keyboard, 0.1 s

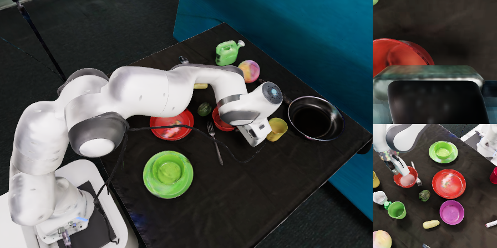R 195 768 478, -15 97 19, 55 25 -80, 2. Camera 860, 0 84 54, 100 0 0

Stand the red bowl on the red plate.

> a15 w2 x2
